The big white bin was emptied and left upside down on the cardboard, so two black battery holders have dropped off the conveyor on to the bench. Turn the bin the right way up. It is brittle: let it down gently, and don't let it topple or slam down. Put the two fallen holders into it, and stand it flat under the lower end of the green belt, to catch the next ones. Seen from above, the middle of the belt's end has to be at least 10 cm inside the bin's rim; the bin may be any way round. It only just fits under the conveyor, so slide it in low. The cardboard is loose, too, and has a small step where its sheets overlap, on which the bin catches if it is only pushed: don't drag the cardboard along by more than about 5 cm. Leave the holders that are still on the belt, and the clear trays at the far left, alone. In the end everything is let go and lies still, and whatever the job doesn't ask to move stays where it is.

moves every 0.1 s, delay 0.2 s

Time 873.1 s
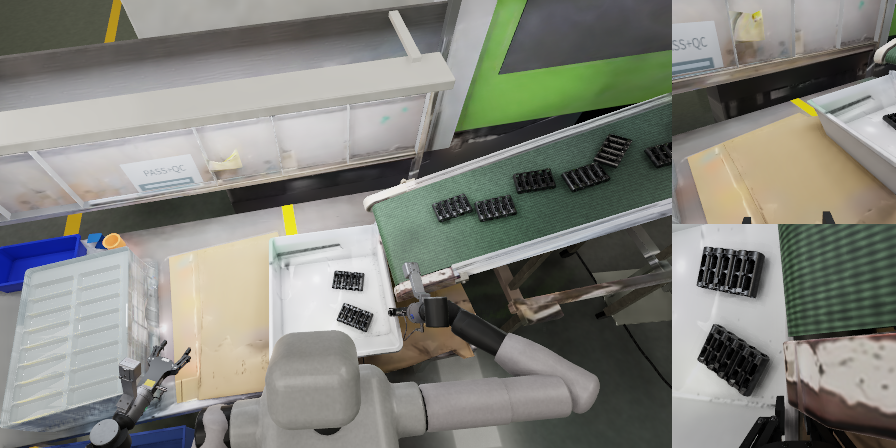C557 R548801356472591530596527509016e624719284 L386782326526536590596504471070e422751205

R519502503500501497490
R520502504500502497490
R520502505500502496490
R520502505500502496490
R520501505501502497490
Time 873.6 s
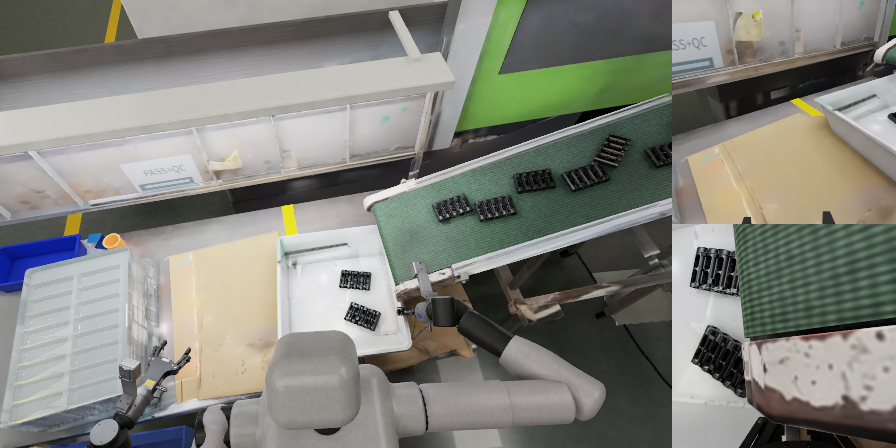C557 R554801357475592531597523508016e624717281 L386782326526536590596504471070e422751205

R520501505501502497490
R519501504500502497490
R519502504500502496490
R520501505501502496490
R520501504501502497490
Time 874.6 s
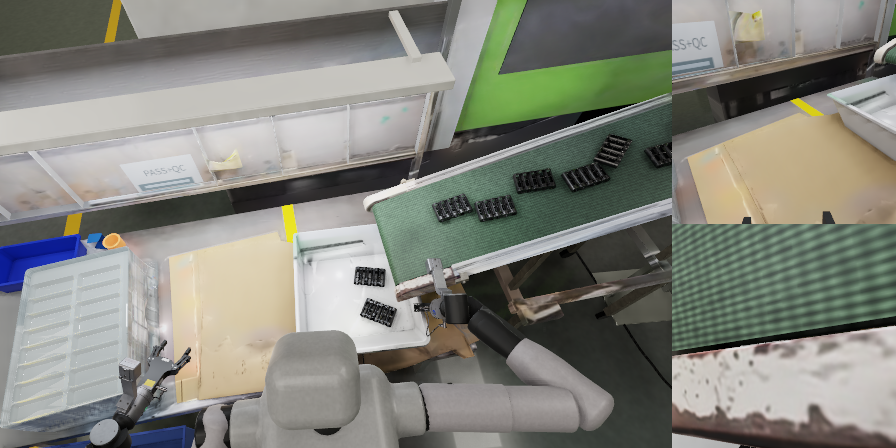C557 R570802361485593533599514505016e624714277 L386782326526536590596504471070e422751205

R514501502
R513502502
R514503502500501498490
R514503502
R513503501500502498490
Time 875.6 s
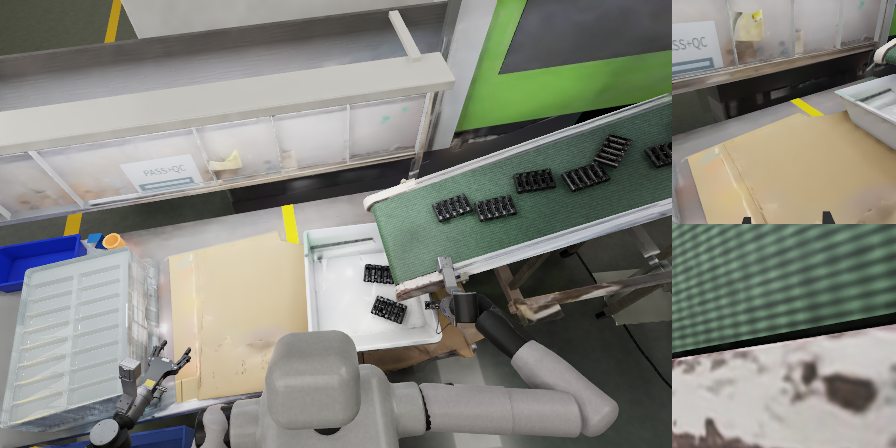C557 R578802363489593536599510504016e624713275 L386782326526536590596504471070e422751205

R510503500499502498490
R509503500
R509502501
R509502501
R507502501
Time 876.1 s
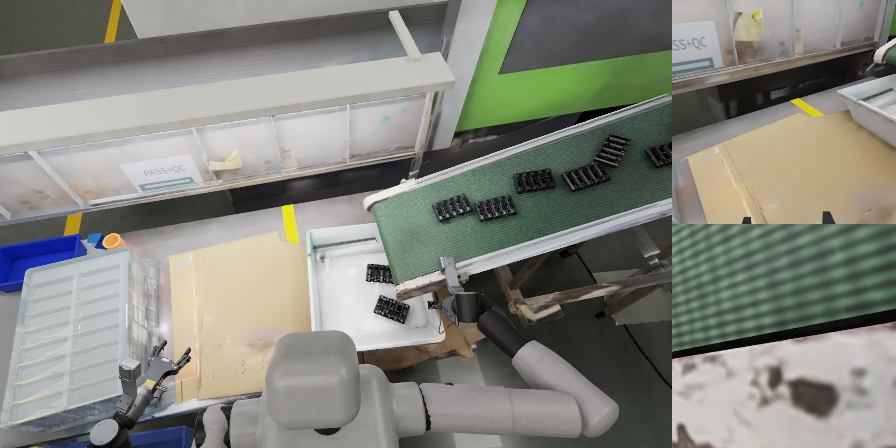C557 R580802364491593535600509503016e624713274 L386782326526536590596504471070e422751205

R507503500
R508504500
R509505500
R509505500
R509505499
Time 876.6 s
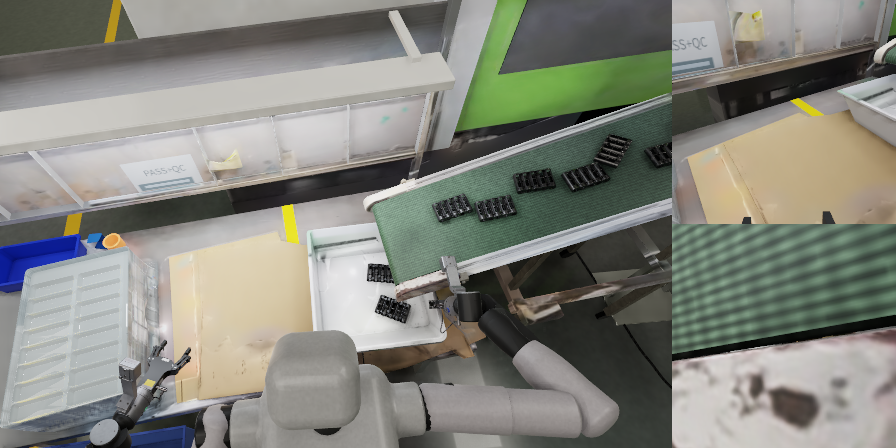C557 R581803364491593535600509504016e624713274 L386782326526536590596504471070e422751205

R509505499
R508504499
R507503499
R506502499
R506502499
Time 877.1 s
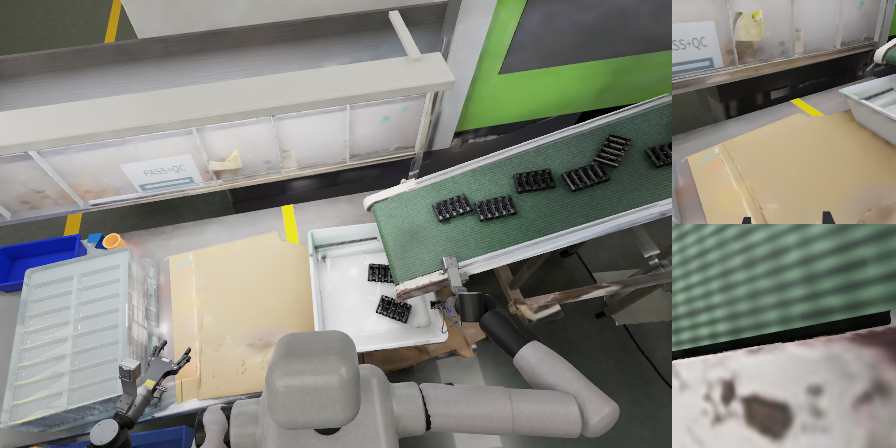C557 R583804364491593535600509503016e624713274 L386782326526536590596504471070e422751205

R505501499
R503501500
hold
hold
hold
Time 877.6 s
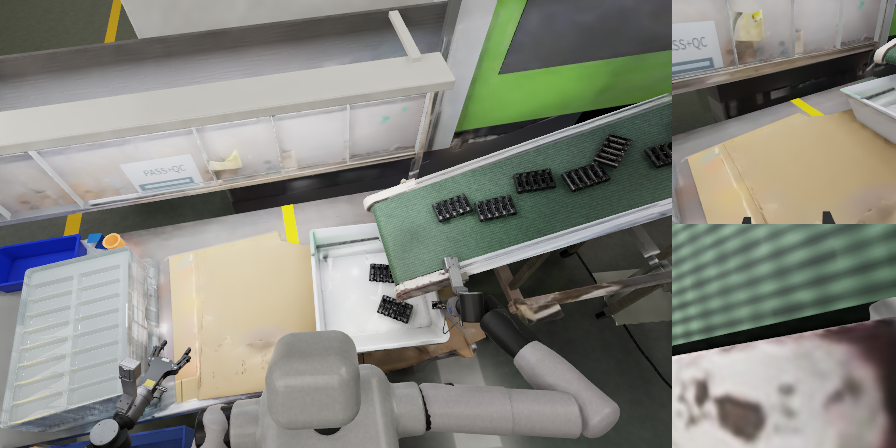C557 R584804364492593535600508502016e624713274 L386782326526536590596504471070e422751205

hold
R499500500501500499536
R499500500501500499536
R497500498500499500530
R498501498499499501511
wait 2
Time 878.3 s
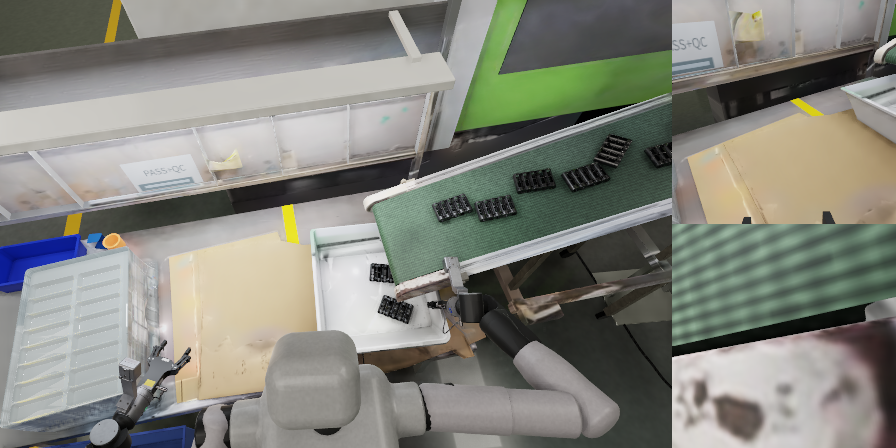C557 R584804364492593535600507503050e624712274 L386782326526536590596504471070e422751205

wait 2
R500495497500500500506
R500489495500500500506
R501485494
R502486496
R503487495501500500509
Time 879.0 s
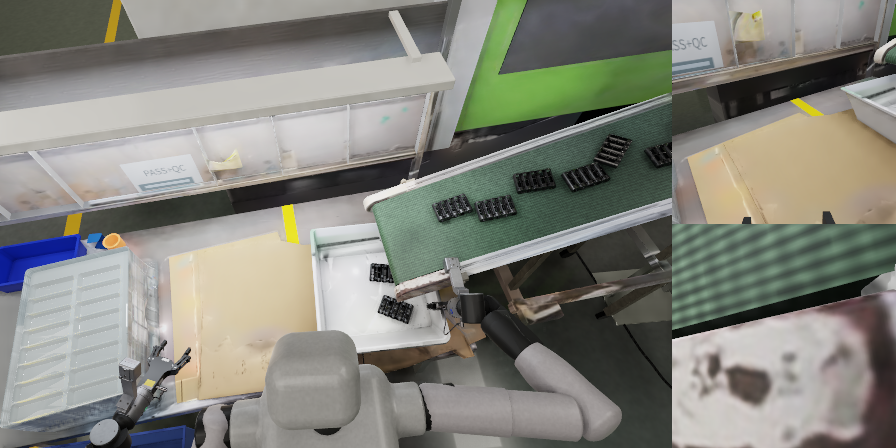C557 R584802362492593535600507502055e623711272 L386782326526536590596504471070e422751205

R504487494501500500509
R505487493500500500506
R505487494
R505486494
R504487494
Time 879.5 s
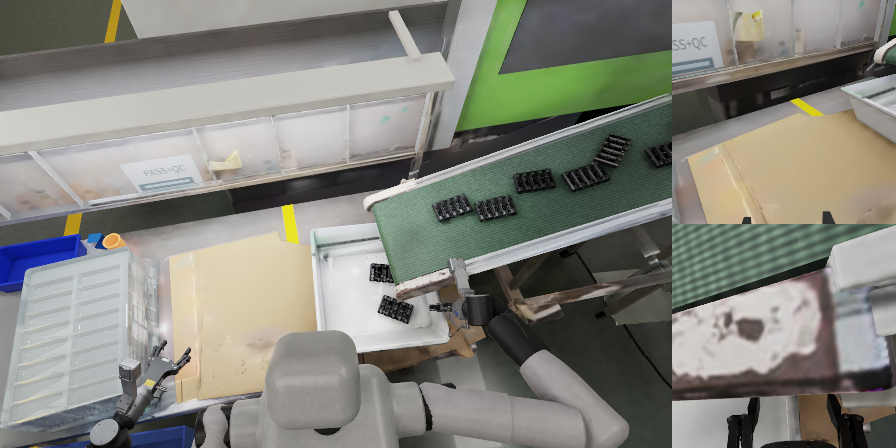C557 R586796359492593535600507502064e622708266 L386782326526536590596504471070e422751205

R506489494501500500507
R508490494501500500507
R510490493500500500505
R508491495
R505495498
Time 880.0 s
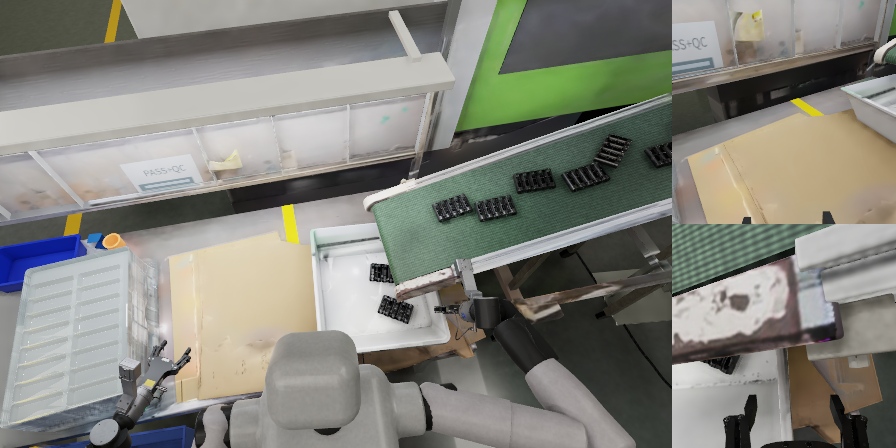C557 R589791355492593535600507503069e621706260 L386782326526536590596504471070e422751205

R502498500
hold
hold
hold
hold
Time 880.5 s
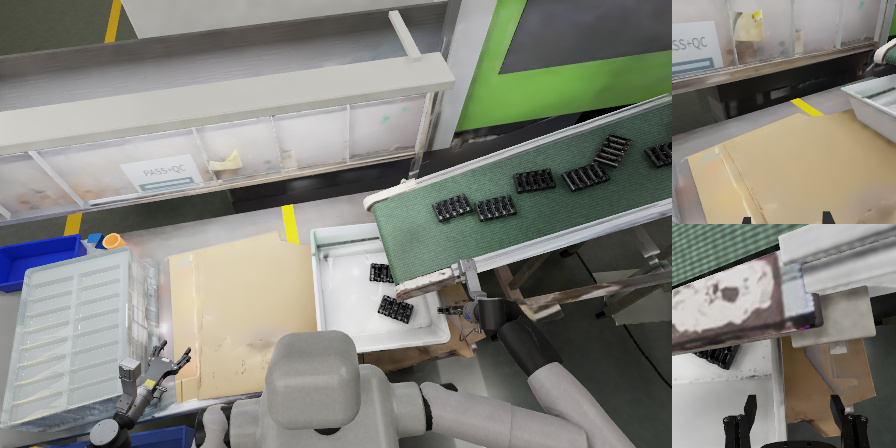C557 R591790354492593535600507503070e620705258 L386782326526536590596504471070e422751205

hold
hold
hold
hold
hold
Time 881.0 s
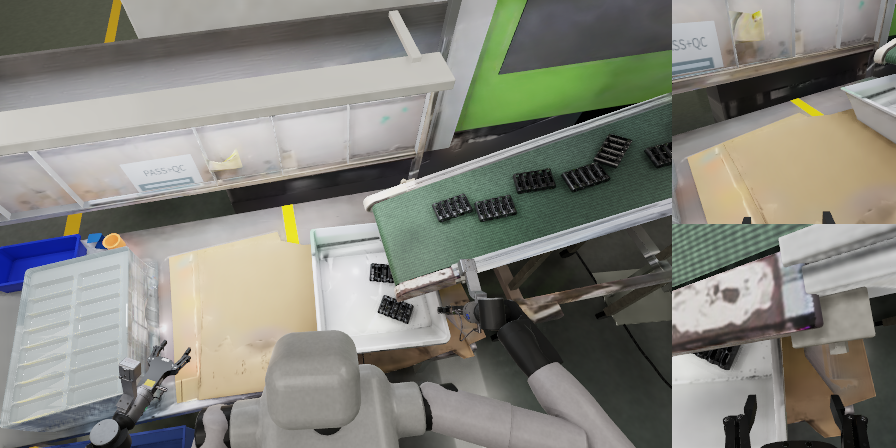C557 R591790355492593535600507503070e620705258 L386782326526536590596504471070e422751205

hold
hold
hold
hold
hold
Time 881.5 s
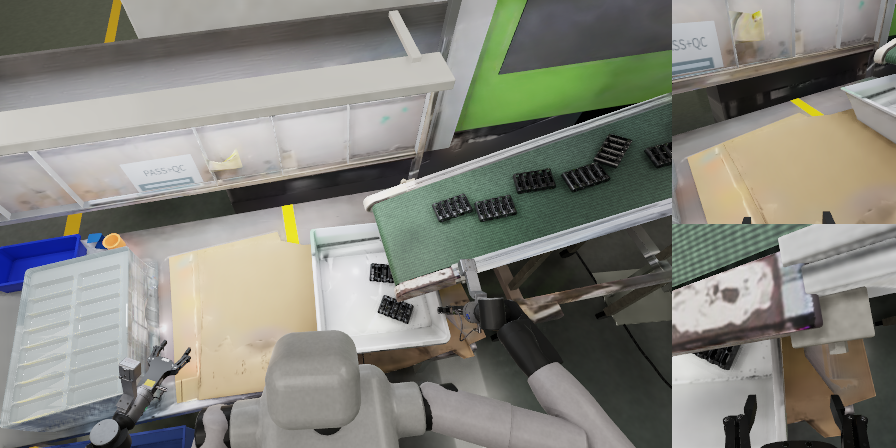C557 R591790355492593535600507503070e620705258 L386782326526536590596504471070e422751205

done
